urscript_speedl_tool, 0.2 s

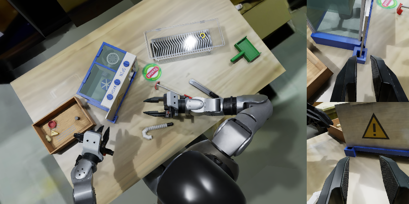R -23 752 103, -100 9 1, 2 16 99, 35. L -159 735 29, 22 57 79, 97 -4 -24, 15. Camera 835, 0 99 16, 100 0 0

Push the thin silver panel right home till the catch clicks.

speedl(in_tool([0.000, 0.000, 0.000, 0.00, 0.00, 0.00]), a=5) # right
rq_move(143) # right
speedl(in_tool([-0.019, -0.001, 0.016, 0.06, 0.10, 0.01]), a=5) # left
rq_move(204) # left
